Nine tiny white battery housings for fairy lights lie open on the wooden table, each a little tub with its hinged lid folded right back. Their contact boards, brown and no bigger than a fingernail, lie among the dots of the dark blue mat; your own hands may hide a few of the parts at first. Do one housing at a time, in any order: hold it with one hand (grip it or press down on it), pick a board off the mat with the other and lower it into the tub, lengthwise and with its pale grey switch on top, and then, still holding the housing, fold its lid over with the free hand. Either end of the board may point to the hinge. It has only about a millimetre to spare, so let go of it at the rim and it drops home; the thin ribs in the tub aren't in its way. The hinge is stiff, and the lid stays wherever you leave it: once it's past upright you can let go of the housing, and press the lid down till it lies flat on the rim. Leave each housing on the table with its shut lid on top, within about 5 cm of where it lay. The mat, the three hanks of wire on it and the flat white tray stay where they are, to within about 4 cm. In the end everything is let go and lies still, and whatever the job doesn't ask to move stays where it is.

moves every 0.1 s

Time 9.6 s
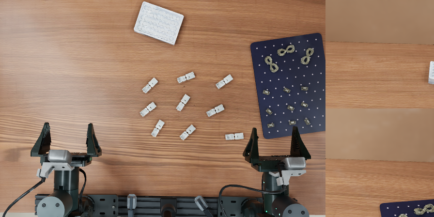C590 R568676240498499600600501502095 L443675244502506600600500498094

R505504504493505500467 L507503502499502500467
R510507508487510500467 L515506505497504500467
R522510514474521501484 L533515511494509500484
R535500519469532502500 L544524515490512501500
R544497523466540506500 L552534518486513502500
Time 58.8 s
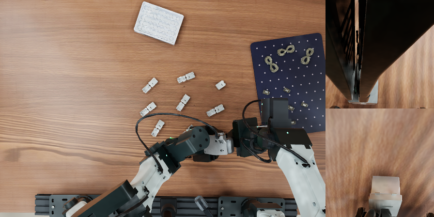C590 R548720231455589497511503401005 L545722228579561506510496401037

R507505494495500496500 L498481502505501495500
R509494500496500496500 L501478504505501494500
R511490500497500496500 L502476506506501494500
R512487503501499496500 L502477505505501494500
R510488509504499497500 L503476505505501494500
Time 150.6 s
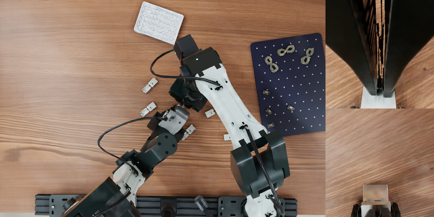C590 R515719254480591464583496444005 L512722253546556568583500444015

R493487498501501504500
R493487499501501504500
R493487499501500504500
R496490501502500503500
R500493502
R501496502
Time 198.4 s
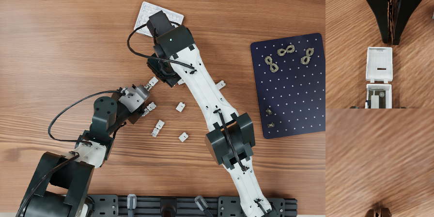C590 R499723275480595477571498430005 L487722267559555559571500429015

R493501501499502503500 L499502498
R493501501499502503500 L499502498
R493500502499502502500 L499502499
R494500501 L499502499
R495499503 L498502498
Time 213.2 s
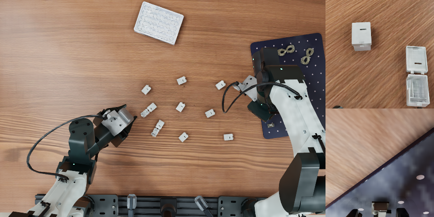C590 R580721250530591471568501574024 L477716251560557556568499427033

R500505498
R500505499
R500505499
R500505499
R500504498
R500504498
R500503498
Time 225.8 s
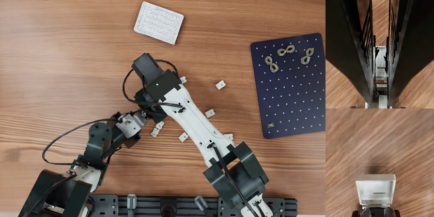C590 R488721249469591471564498424010 L485722248563555554565500424015

R500500505
R500500505
R500500505
R500500505
R500500505
R500500505
R500500505
R500500505
R500500505
R500500505
R500500505
R500500505
R500500505
R500500505
R500500505501500500508
R500500505501500500508
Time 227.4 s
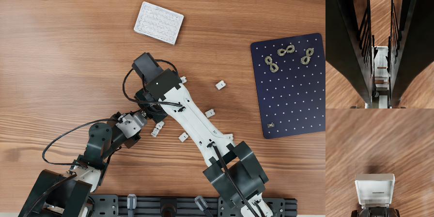C590 R488721249469590471565497424014 L485722248563555554565500424015

R500500505502500501506
R501499504
R500494503
R501494503
R503486506503501501500
R505479510505501502500
R514478515504501502492
R521478519504501502492
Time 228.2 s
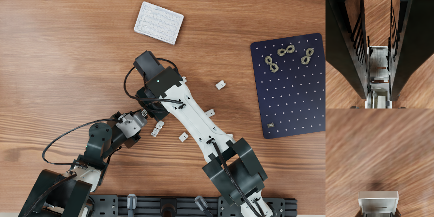C590 R489722250469590470565497424015 L486722249563555554565500424015

R527484524504500501492
R535490529503501500493
R533496529505501499493 L498501499
R530503529507501498490 L496503498
R525506526508500496490 L494505496499498502490
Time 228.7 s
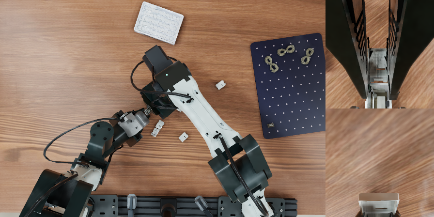C590 R491720251463587466565498424015 L488720250566553554563500423014

R523508523508500494490 L493505496498498502490
R522509521508501493490 L494506495498498502490
R521509519507502492490 L494505495498498502490
R522509518506502492490 L494505495
R522509518506502492490 L495505494
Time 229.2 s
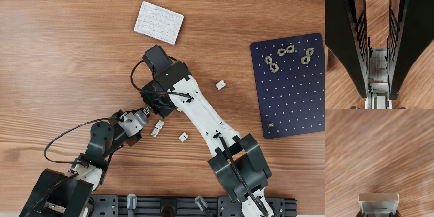C590 R490721251462586466566500425015 L487721250564553555564501423014

R522509518506502492490 L495505494
R522508518506502492490 L495504494
R522508518506502492490 L495504494
R523508518506502492490 L495504494
R523508518506502491490 L495504494
R523508518506502492490 L495504494
R523508519506502492490 L495504494
R523508518506502491490 L495504494
R523508518506502491490 L495504494
R522508518506502492490 L495504494
R523508519506502492490 L495504494
R500500500500500500490 L495504494
L495504494
L496503495
R503498503 L497502497
R503498504 L497501498
R503498504 L498501498
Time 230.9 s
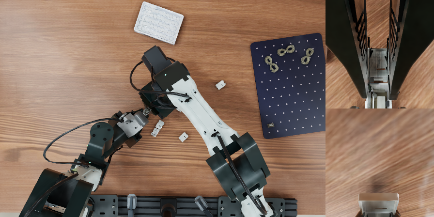C590 R490722250462586465566499425015 L487721249564555555565500424014

R504492504 L498501498
R504486505 L498501498
R503480503503501497490 L498501498
R500473503506502495490 L498501498
R498477502509502494490 L497501499
R496482502511503493490 L496501500
R496481503510503496490 L497500502502500502490
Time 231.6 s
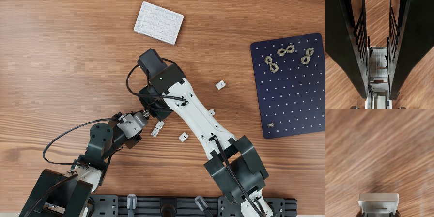C590 R490722249468589467565496425015 L487722248565555553565498424014

R498481502507502498490 L497500502
R499481502505502499490 L499500502
R500481502505502500490
R500481502505501500490
R500481502504501500490
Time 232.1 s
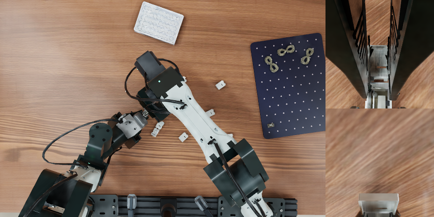C590 R489721249470591470565497424015 L486721248564554554564499424014

R499482502504501500490
R498484502503501501490
R498487501 L499504499
R497489499 L498506497498500502490
R496491498499500503490 L497508496497499502490
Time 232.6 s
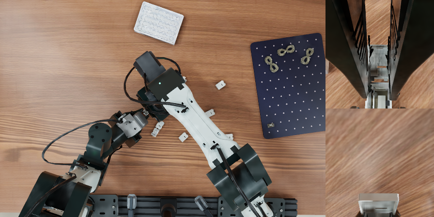C590 R490719251471592474564499423015 L487719249566551555564501423014

R496493498499500503490 L497509496497499502490
R496495498499500503490 L497510496496499503490
R496495498499499503490 L496511496496499503490
R496495498499499503490 L496510496496499503490
R496496498499499503490 L496511496496499503490
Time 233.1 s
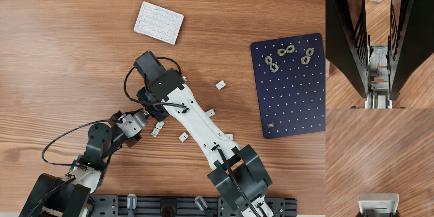C590 R490718251471592475564499423015 L487718249566551555564501423014

R496496498499499503490 L497511496496499502490
R496496499499499503490 L497511496496499502490
R496496499499499503490 L496512496496499503490
R496497499499500503490 L496511496496499502490
R496497499 L496511496496499502490
R496497499 L497512496496499503490
R496497499 L497512496496498503490
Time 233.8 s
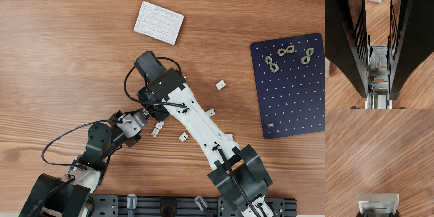C590 R490718251471592474564499423015 L487718249566551555563501423014

R497497499 L497512496496498503490
R497497499 L496512496496498503490
R497498499 L496512496496498503490
R497498498 L496512496496498503490
R497498498 L496512496496498503490
R497498498 L496512496496498503490
R497498498 L496513495495498503490
R498499499 L496513495495498503490
R498499499 L496513495495498503490
L496514495495498503490
L496514495495498503490
L496513495495499503490
R499502498 L497512495495499503490
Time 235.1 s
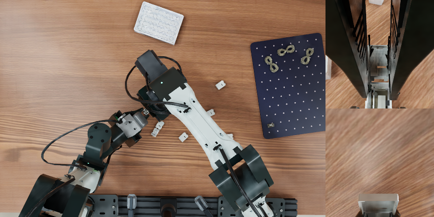C590 R490718251470592474563499423015 L487718250566551556563502423014

R498505498 L497513495495499503490
R499507497 L497513495495498503490
R499509497 L497513495495498502490
R499509497 L497513495495498502490
R500508497 L497512495495498502490
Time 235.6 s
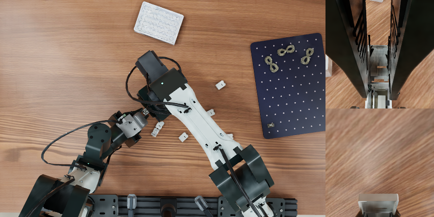C590 R490718251468591474563500423015 L487718250565551556563503423014

R500508497498500498514 L498511496495498501490
R500508497498500498514 L498511496495498501490
R501509498499500497510 L499509497496499501490
R509529502500499489500 L502500502
R515538500498500485500 L502500502
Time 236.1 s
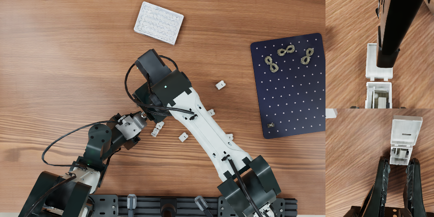C590 R485709250458587475563508423028 L485722247563556554564501423015

R515533501499500485500 L502500502
R515525502499500486500 L502500502
R513518505500500487500 L502500502
R512521506501500488500 L502500502
R512526506502500488500 L502500502
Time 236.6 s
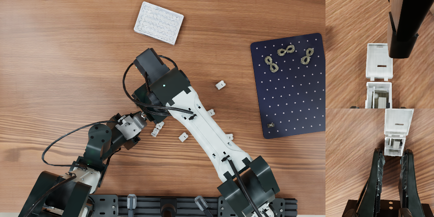C590 R486707250459587473563506423028 L485722247563556554564501423015

R513529505501500488500 L502500502
R513529505501500488500 L502500502
R513529505501500488500 L502500502
R513529505501500488500 L502500502
R512528504501500488500 L502500503
R510522503501500491500 L502500502
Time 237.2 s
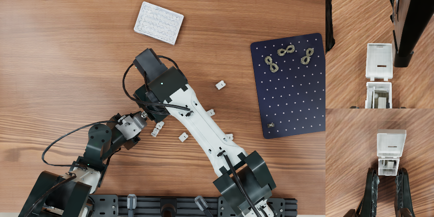C590 R487711250465589472564501423028 L485722247563556554564501423015

R507513503502500494500 L502500502
R505505503502500496500 L502500502
R503503501 L502500503
R501502500 L501500503
L501500503
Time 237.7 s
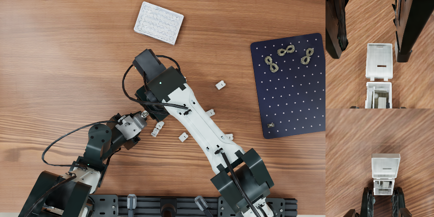C590 R489714251469592474564500423028 L485722247563556554564501423015

L502500502
L502500502
L502500502
R509508503497501500485 L502500502
R519516506494502500485 L502500502
R523519511495501500487 L502500503
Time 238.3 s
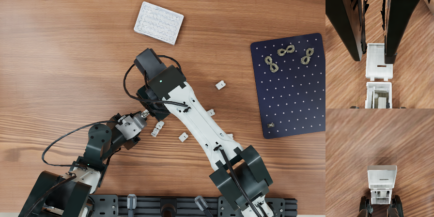C590 R491716252470591473563497422011 L485722247563556554564501423015

R524518516497501501494 L502500503
R523515514 L502500502
R522514511500498503500 L502500503
R517512508500498503500 L501500503
R513511503500498502500 L501500503
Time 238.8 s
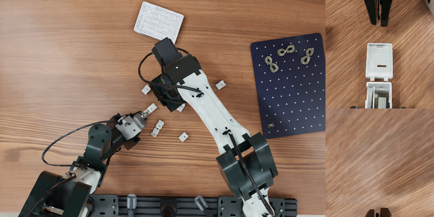C590 R499721257469591473562498422005 L485722247563556554564501423015

R504510498500497502500 L502500502
R500509495500497502500 L502500502
R497508492 L502500502
R496507488497498500500 L502500502
R497506487497499500500 L502500502
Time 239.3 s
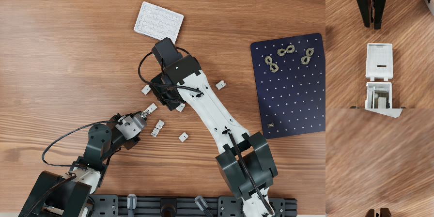C590 R497722258468591475563501423005 L485722247563556554564501423015

R499506489497499500500 L502500502
R502505492497500500500 L502500502
R503505493 L502500502
R503505493 L502500502
R503505493 L502500503
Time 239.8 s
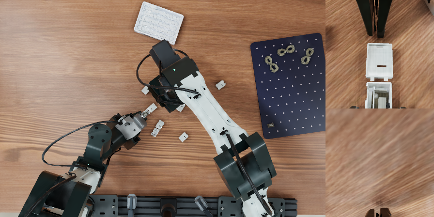C590 R497722256469591473564499423005 L485722247563556554564501423015

R502503495 L502500502
R500501497 L502500503
L502500503
L501500503
L501500503
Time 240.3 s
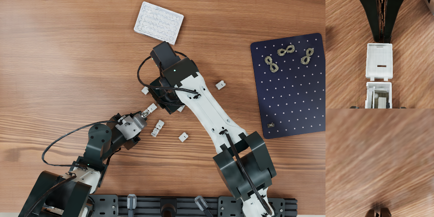C590 R497723255468591472564498423005 L485722247563556554564501423015

L502500502
L502500502
R497496500502500501500 L502500502
R493492499503500502500 L502500502
R492492496 L502500502
R491492493 L502500502
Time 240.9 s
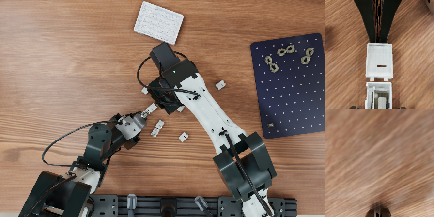C590 R496723255467590473563500423005 L485722247563556554564501423015

R492485493 L502500502
R494479495 L502500502
R493473496 L501500503
R492468496 L501500503
R488465498503499503500 L502500502
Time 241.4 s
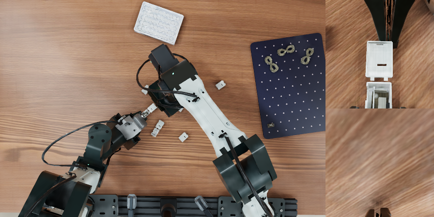C590 R497722253470591471563496422005 L485722247563556554564501423015

R486465499504499503500 L502500502
R484469500504499504500 L502500502
R485473501504499504500 L502500503
R485477502505500504500 L502500503
R484481500505500504500 L502500503
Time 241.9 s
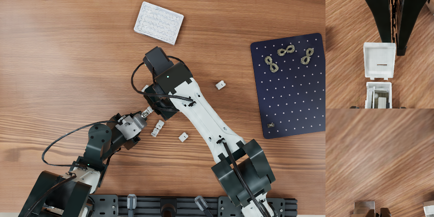C590 R494719250471590469563494423005 L485722247563556554564501423015

R482483497505500504500 L502500503
R482485495504500503500 L501500503
R483486493503500502500 L501500503
R485487492502500502500 L502500503
R488487495503500502500 L502500502
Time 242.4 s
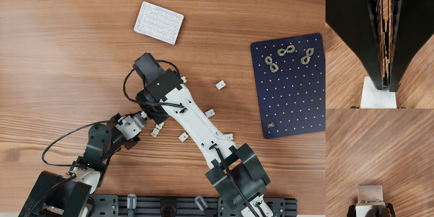C590 R489719248470591470564495423005 L485722247563556554564501423015

R492487498503501502500 L502500502
R495487500502501502500 L502500502
R496487500503500502500 L502500502
R496487500503499503500 L502500503
R496487500503499503500 L501500503
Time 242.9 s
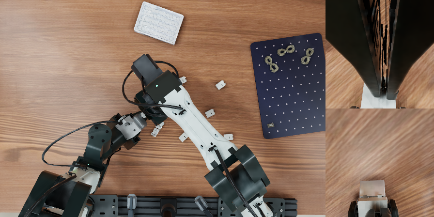C590 R488718247470591471563496423005 L485722247563556554564501423015

R496488500502500502500 L501500503
R498492501 L502500502
R499496501 L502500502
L502500502
L502500503
L502500503
L501500503
R500499501 L501500503
R499499501 L502500502
R500499501 L502500502
L502500502
L502500503
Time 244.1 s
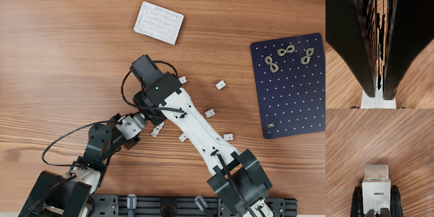C590 R487716247469591472563498423005 L485722247563556554564501423015

L501496503500499498524
L501492504500499497524
R497500499 L502488505501500497517
R495499496 L501486507502499498500
R496508495499500499500 L500482507503499497500
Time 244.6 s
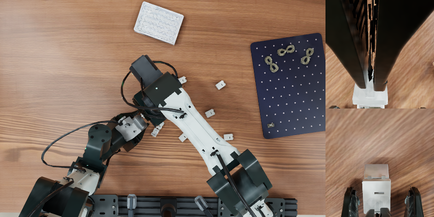C590 R487716247469591472563498423005 L485722245563558551563499423038

R497516494498499498500 L499478506504499497500
R499521494 L497475505505499497500
R501526493497500498500 L496472504506499496500
R504533490497500497500 L497474507508500496500
R506537487496500496500 L500476509509501496500
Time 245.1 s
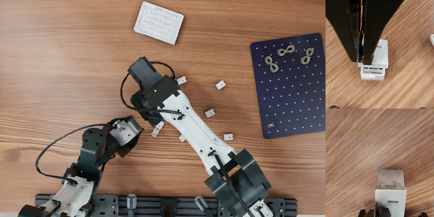C590 R485719248466591475563502423005 L480722241560563550566497425038

R506532487495499495500 L504478511509502496500
R505525489495499495500 L507478512509502495500
R506525489495499495500 L508476515509502495500
R506525489495499495500 L508477515509502495500
R504515497495500495500 L508476516509502495500
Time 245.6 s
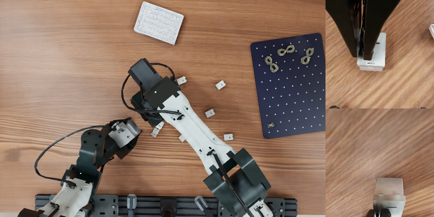C590 R485720247465590475563503422005 L479722240559563550566497425038

R502504504495500494500 L508476516509502495500
R503494505497500496500 L508479515508502495500
R504486506502499500500 L507483513506502496500
R503488506503499501500 L505489509504501497500
R502488506503499501500 L503494505
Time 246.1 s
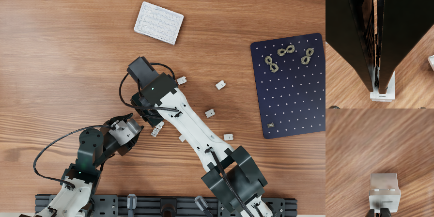C590 R485719246469590470563496423005 L481717244563557553565500424038

R501489506503499501500 L501498502
R501490507504499502500
R500490508504499502500
R500490507504499502500
R500491507504499502500
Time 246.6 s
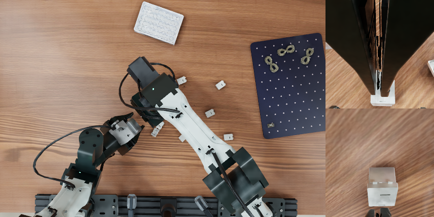C590 R486717246469590471564497423005 L482716244563556553564500424038

R500494506
R500497505
R501499504
R501500503
R500500502
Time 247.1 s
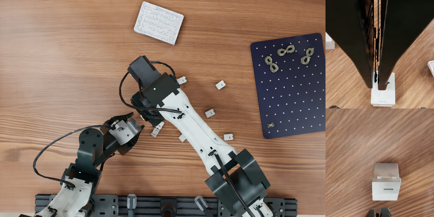C590 R486716247468590472564499423005 L482716244563556553565500424038

hold
hold
hold
R505494501500501499520 L501491501
R511488502501501498520 L502483502501499501500
R533489502502504499510 L509483484502492502494
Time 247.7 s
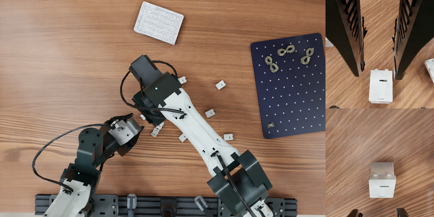C590 R488714248468591473563499423024 L482714243563557553565499424037

R554494502502506500500 L516490466502484502494
R575503495500508499500 L515505449497476503500
R583511491498508498500 L505516449494467503500
R584513485496507497500 L493512471497465502500
R583512483496506497500 L483506490500466501500
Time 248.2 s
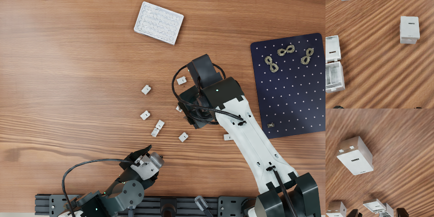C590 R518711248464591481550502414024 L494714221553563557573500432033

R581511483496505498500 L479502504502472500500
R580511483497504499500 L485497509504481498500
R579512483496503499500 L490494509504488498500
R579512482496503499500 L494496506503494500500
R578514482496502500500 L496496503503496500500
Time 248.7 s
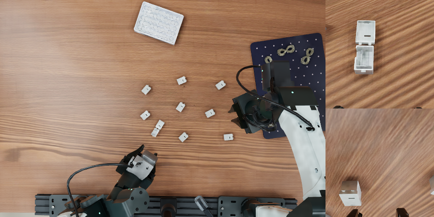C590 R553711245462592486536501407024 L490715222543562566584499446033

R577515482495502500500 L497497502503498501500
R572515482496501501500 L498497502
R568514484496501502500 L498499501
R546519488497499503500
R525522492499497502500
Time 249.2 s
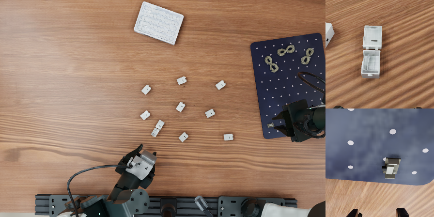C590 R582713240461591490526500404024 L489714223541560568586500448033

R506520493499495502500
R498516493497496503500
R495514489495497503500
R495514489494499503500
R495514489494499503500
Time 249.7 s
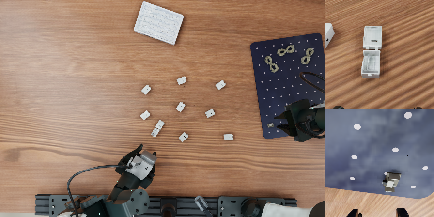C590 R584714241462592491530503405024 L489714223541560568586500448033

R495514489494500503500
R495512490494500503500
R496508493496500502500
R498504496
R499501498
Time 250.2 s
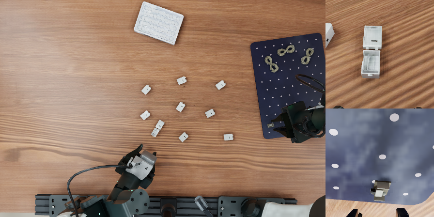C590 R583718238460590487530500405024 L489714223541560568586501448033

hold
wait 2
R502504500500508500500
R505508499500516500500
R503511497499515501500
R499509498499511501500
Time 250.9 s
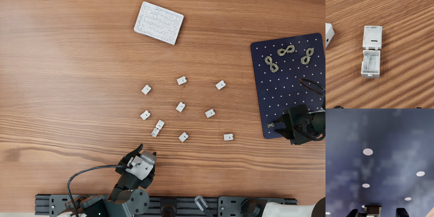C590 R585722237460591490521499402024 L489714223541560568585501448033

R496504501500506502500
R496501502500504502500
R496499501500503502500
R497499501499503502500
R497499501499503501500
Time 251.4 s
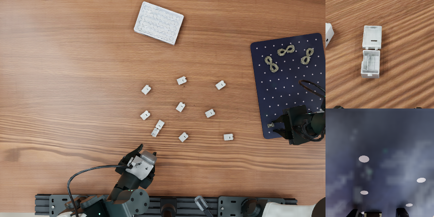C590 R585722237459591492519499402024 L490714223541560568585501448033

R497499501500503501500
R498500501
R498499500
hold
hold
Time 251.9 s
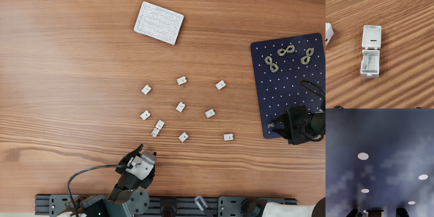C590 R584722238458590492517499401024 L490714223541560568585501448033

hold
hold
R500500500500500500484
R500501499500500500484
R500501499500499500493
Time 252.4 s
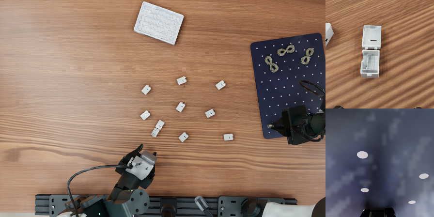C590 R584722237458590492516499401010 L490714223541560568585501448033

hold
R500487501501499499500
R499474503502498498500
R486468502503494498500
R476465505505491497500
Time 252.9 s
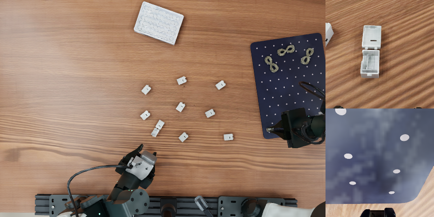C590 R580717235457590489519497402010 L490714223541560568585501448033

R454474507506484497500
R439483506506481498500
R428490500504479499500
R425492496502480500500
R424493496500480501500
